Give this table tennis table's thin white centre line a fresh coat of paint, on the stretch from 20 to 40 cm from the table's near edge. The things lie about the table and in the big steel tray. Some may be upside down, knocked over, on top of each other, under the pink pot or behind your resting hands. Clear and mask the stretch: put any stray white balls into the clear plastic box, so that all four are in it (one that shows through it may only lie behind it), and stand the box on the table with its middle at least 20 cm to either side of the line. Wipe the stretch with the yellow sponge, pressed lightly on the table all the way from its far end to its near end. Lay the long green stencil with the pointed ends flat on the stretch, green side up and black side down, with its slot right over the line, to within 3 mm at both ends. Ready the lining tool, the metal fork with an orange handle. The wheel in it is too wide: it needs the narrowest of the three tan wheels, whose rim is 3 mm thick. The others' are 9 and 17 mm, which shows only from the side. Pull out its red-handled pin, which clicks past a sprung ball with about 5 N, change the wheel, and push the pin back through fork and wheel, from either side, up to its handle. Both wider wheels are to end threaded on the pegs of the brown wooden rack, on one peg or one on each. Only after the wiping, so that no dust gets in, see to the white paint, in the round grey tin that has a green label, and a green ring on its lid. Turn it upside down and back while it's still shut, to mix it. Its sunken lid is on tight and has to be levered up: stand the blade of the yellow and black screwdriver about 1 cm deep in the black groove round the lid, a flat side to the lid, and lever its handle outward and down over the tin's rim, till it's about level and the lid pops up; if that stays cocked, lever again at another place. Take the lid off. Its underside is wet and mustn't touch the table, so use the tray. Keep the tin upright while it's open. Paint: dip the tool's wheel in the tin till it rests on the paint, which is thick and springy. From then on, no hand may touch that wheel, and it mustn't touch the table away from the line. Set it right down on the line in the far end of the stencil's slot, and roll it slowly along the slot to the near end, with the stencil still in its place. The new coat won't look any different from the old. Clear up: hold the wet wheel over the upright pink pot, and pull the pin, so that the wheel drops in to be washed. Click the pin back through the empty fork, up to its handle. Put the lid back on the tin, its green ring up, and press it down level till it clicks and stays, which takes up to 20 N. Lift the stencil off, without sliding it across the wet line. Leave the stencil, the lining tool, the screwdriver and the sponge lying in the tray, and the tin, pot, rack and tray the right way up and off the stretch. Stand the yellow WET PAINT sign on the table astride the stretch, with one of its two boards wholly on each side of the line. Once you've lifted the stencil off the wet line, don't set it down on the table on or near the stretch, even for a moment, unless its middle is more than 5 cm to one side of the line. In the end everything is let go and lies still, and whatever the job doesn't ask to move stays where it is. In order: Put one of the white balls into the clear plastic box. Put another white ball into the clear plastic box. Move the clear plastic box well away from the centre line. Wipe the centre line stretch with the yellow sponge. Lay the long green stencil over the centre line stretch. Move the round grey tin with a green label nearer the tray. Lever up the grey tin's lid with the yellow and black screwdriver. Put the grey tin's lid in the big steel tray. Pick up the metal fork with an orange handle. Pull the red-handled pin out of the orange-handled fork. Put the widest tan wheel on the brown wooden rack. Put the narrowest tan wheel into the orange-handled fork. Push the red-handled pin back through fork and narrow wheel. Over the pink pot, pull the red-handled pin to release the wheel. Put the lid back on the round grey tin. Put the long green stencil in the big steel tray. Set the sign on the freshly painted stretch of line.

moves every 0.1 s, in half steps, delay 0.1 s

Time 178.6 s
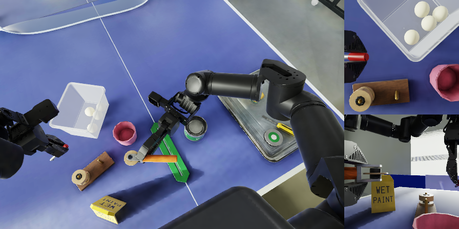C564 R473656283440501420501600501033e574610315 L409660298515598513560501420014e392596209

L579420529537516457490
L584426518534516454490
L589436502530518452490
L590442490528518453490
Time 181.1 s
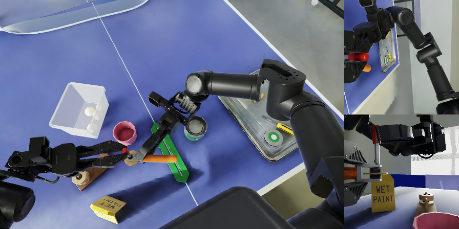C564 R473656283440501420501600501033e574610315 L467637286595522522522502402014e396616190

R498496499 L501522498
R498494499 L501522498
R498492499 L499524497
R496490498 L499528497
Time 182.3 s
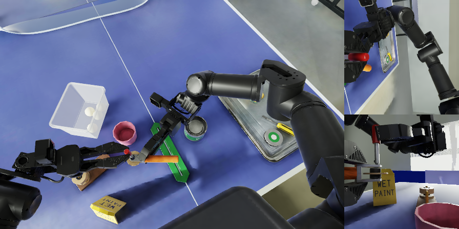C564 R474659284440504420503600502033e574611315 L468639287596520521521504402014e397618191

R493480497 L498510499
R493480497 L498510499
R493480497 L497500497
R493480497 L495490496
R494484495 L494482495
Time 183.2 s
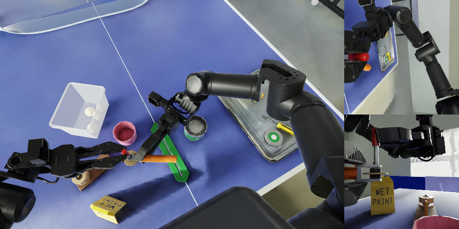C564 R473655283440500420500600500033e574610315 L467636285595521521521503402014e396616190

R504508502
R504508502
R504508502
R504508502
R504508502
R502506501
R502504501
hold
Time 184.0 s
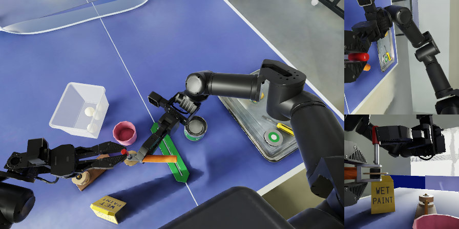C564 R473655283440500420500600500033e574610315 L467636285595521521521503402014e396615190

hold
L502502501497500501490
L504502502497500503490
L504508502
L502514501
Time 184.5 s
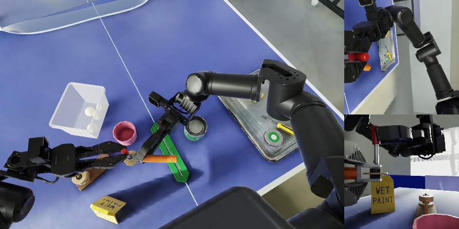C564 R473656283440500420500600500033e574610315 L467636286595522521521502402014e396615190

L500516500
L500516500
L500520500
L500520500
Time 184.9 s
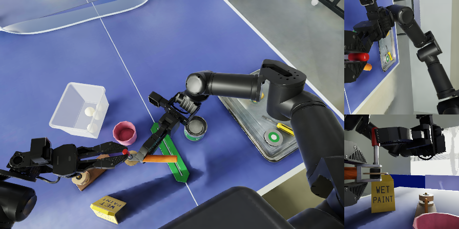C564 R473656283440501420501600501033e574610315 L467638286595522521521502402014e396616191

L498520499
L498520499
L500520500
L500520500
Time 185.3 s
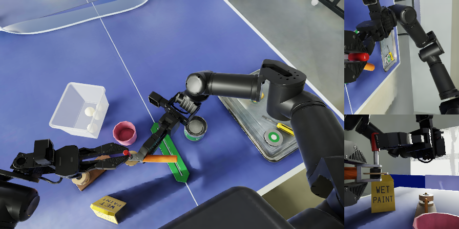C564 R473656283440501420501600501033e574610315 L467641286595522521521502402014e397617191

L498520499
L498518499
L500520500
L500520500
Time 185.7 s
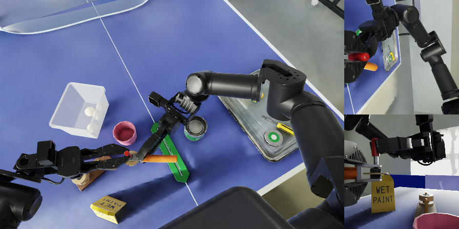C564 R473656283440501420501600501033e574610315 L467643286595522521521502402014e397618191

L498518499
L498518499
L500522500
L500522500
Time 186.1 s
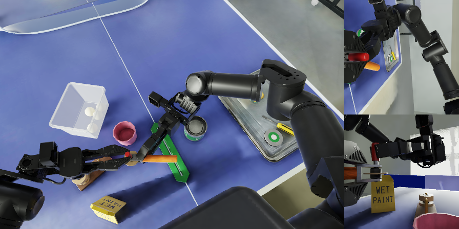C564 R473656283440501420500600501033e574610315 L467646286595522521521502402014e398619191

L500518500
L500518500
L500520500
L498516499
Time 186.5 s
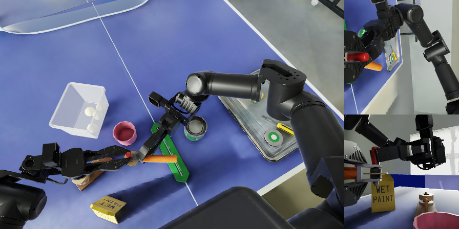C564 R473657284440501420501600501033e574610315 L467648286595521521521503402014e399620192

R498496499 L498514499
R498496499 L498514499
R498496499 L498514499
R498496499 L498512499
R498496499 L498512499
R498496499 L498514499
R498496499 L498514499
R498496499 L498502499
R498496499 L498490499
L498494499497500501521
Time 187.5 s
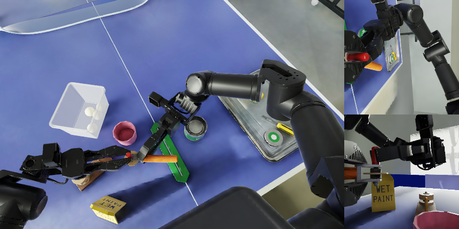C564 R473656283440500420500600500033e574610315 L467647286595522521521502402014e399620192

L500500500499500502521
R502506501 L500502500500500500517
R503508503 L500502500500500500507
R503506503
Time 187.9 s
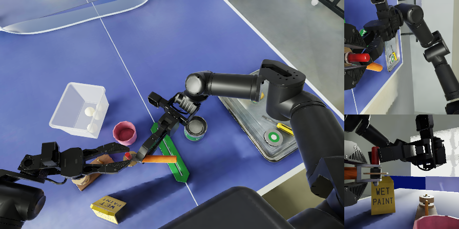C564 R473655283440500420500600500033e574610315 L467647286595522521521502402033e398620192

R503506503
R503506503
R503506503
R501506503
hold
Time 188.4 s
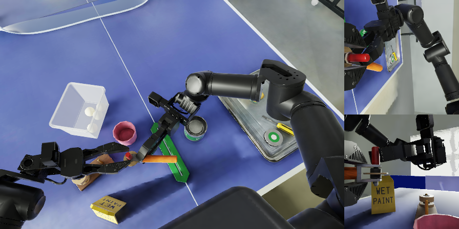C564 R473656283440500420500600500033e573609315 L467647286595522521521502402033e398619191

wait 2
R507498514512490497490 L481488494
R513494525525482494490 L458476490
R512482541537474495490 L425474486498494505500
R520482544543468493490 L408476485496490509500
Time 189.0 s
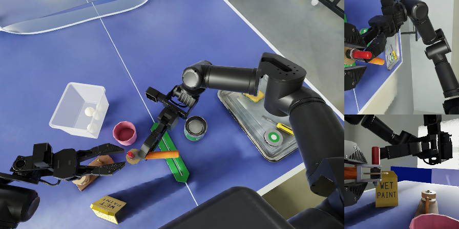C564 R476656287450515415503599516033e569603317 L460644283595523521521501402033e397616188

R520480548545466492490 L393494480492484518500
R520480548547466493490 L387512478489478526500
R529486548547468493490 L383520476488476527500
R537488545547468493490 L386520475488476527500
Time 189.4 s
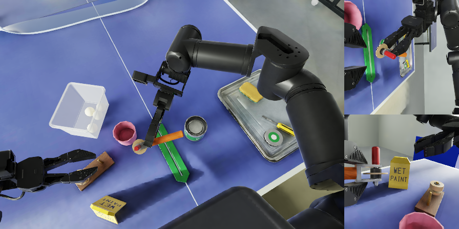C564 R481653297472546416500588548033e562589320 L437645279587539531534499406033e394605179

R549496546548468491490 L384522475485474528500
R556496547549468493490 L382520474485474528500
R571502547550470496490 L382520476488476527500
R583508550550472496490 L382520476488476527500
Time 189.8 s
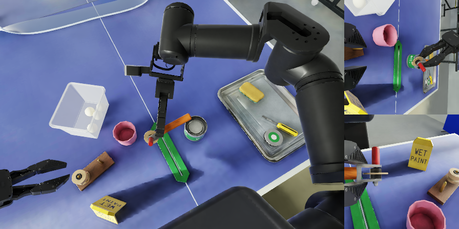C564 R491653306490571430492570571033e563577320 L417650274573556539548497413033e393595172

R597514548550472496490 L393516479489476526500
R604518547551472499490 L406512480489478524500
R611522545550474501490 L448506490494488513500
R612524544550474501490 L481498498
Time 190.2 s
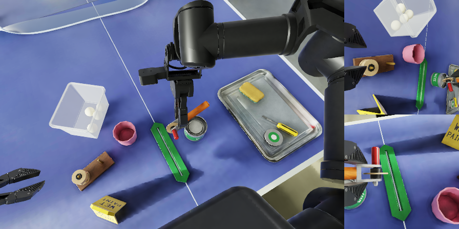C564 R510656317502592460477539589033e578569319 L398653270557570543561500421033e394589168

R596520534542478499490
R582516528533482499490
R546508514518492499490
R517504501
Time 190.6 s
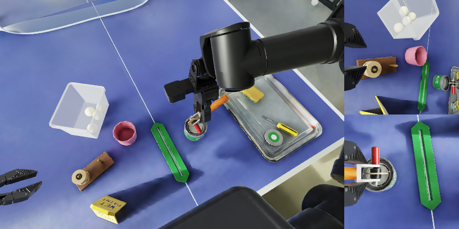C564 R528660324506599488464513592033e595567315 L397653270556571544562500421033e394589168

hold
hold
hold
R504522500
R509546500
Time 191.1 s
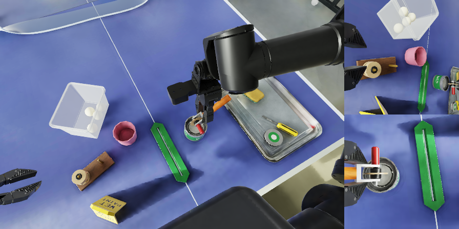C564 R528661324505599489464512592033e596568315 L396653270555571544562500421033e394589168

R511550496
R509540495
R505520498
R504508500
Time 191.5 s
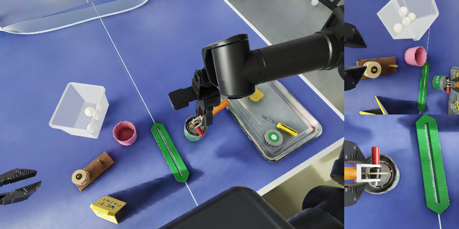C564 R529668324505599489464513592033e596571315 L396653270555571544562500421033e394589168

R503504499
R503504499
R503504499
R503504499
R503504499
R503502499
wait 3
R503474499
R501446498
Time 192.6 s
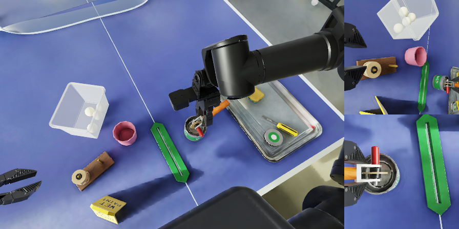C564 R530668323506599487464514592033e596569315 L396653270555571544562500421033e394589168

R476434515502480501490
R453436527502462501490
R442450536503450499490
R438462536503444497490
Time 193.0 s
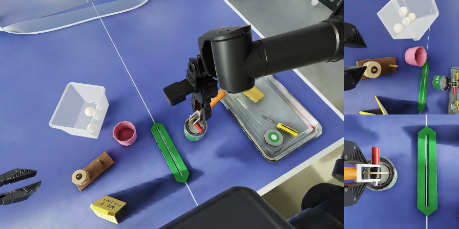C564 R524657326509599488448515584033e593564315 L396653270555571544562500421033e394589168

R439482528503442499490
R442494518504442502490e463504510
R446510509501444503490e471516511
R442518498499442506490
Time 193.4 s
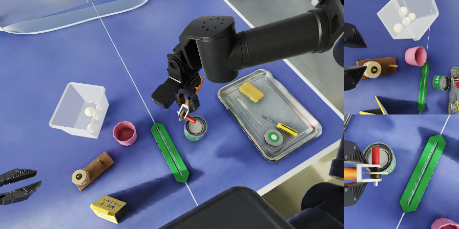C564 R510655330512599495415513551033e584561317 L396653270555571544562500421033e394589168

R443524496499442506490
R443526494499442506490
R444532493499442508490
R445534491499444508490
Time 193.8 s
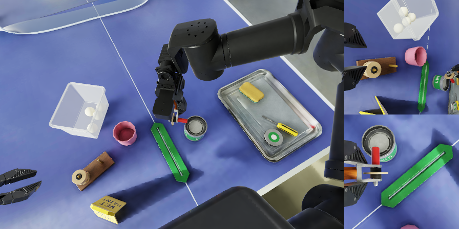C564 R499660329508600499401508510033e576565319 L396653270555571544562500421033e394589168

R446536489499444508490
R442536487499442508490e448540508
R446538489499444508490e445542506
R445540486499448508490
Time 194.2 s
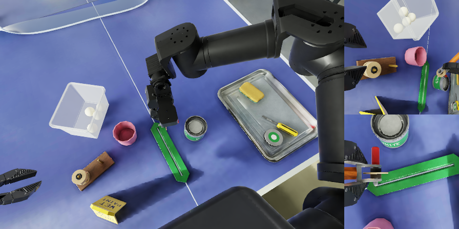C564 R489668327503600500405503469033e567571320 L396653270555571544562500421033e394589168

R464546493500468504490
R480554495501486503490
R494534499
R499512497
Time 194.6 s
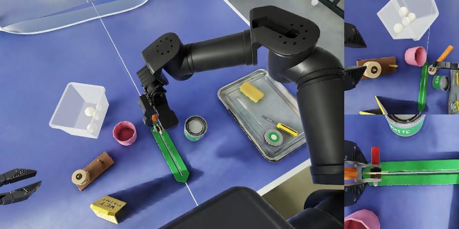C564 R484676326501600501411501455033e560576320 L396653270555571544562500421033e394589168

hold
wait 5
R496502505
R491508509500498500490
R494514508
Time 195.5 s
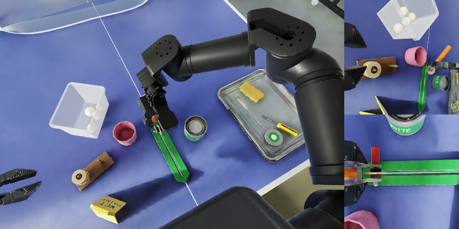C564 R483677327500600501411501454033e558578320 L396653270555571544562500421033e394589168

R497518503
R500518500
R503518499
R503512499
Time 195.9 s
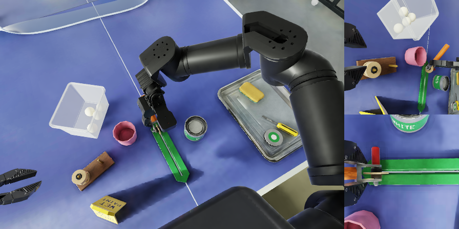C564 R482680327500600501411500454033e557579320 L396653270555571544562500421033e394589168

R504508500
R503504499
R504504500
R504504500
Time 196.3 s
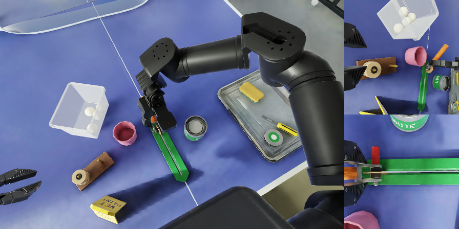C564 R482681327500600501411501454033e557579320 L396653270555571544562500421033e394589168

R504504500
R504504500
R504504500
R503502499
hold
R508502493
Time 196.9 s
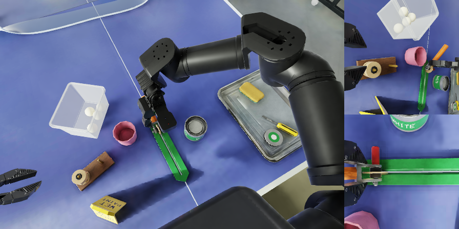C564 R482681327500600501411501454033e557579320 L396653270555571544562500421033e394589168

R512500483
R516498479
R516498479
R515498481
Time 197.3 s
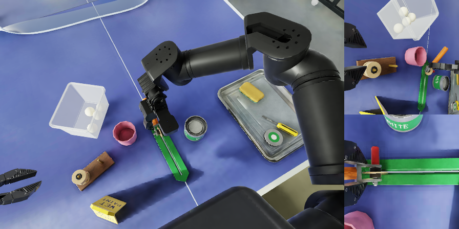C564 R484681323500600501411501454033e560579320 L396653270555571544562500421033e394589168

R513498480
R513498480
R513498480
R514498478
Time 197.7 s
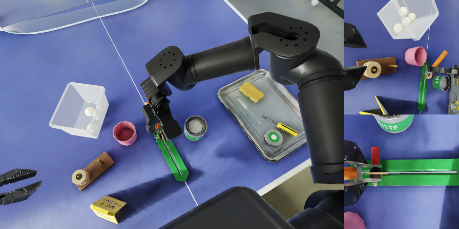C564 R487681319500600501411501454033e563578320 L396653270555571544562500421033e394589168

R512498477
R512500477
R512500479
R514498478
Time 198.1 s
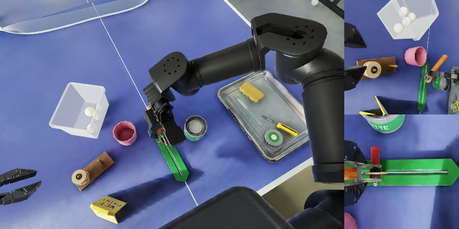C564 R489681315500600501411501454033e565578321 L396653270555571544562500421033e394589168

R514498478
R514498478
R514498478e519508502
R513498480e517508501
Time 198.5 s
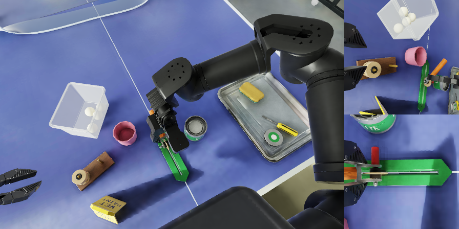C564 R492681310501600501411501454033e568578321 L396653270555571544562500421033e394589168

R507500479
R506500483
R507498485
R508498486
